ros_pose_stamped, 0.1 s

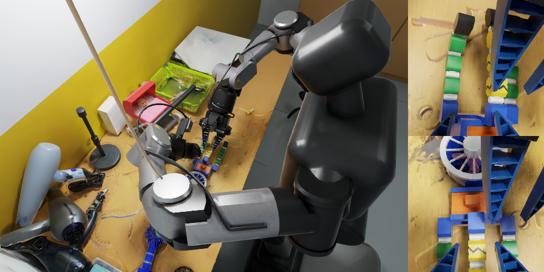R 337 -6 84, -2 58 -81, 100 5 1, 31. L 368 38 77, -23 -59 -78, -92 -12 36, 34. Camera 118 469 866, 27 -53 -81, -89 -45 0
right_pose: {position: {x: 0.3369, y: -0.0056, z: 0.0842}, orientation: {x: -0.657, y: -0.690, z: -0.212, w: 0.218}}
right_gripper: {position: 0.0313}
left_pose: {position: {x: 0.3684, y: 0.0382, z: 0.0766}, orientation: {x: 0.743, y: -0.580, z: 0.096, w: 0.319}}
left_gripper: {position: 0.0336}

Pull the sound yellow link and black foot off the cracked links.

right_pose: {position: {x: 0.3367, y: -0.0203, z: 0.0820}, orientation: {x: -0.657, y: -0.682, z: -0.223, w: 0.232}}
right_gripper: {position: 0.0320}
left_pose: {position: {x: 0.3687, y: 0.0353, z: 0.0775}, orientation: {x: 0.735, y: -0.584, z: 0.121, w: 0.322}}
left_gripper: {position: 0.0340}
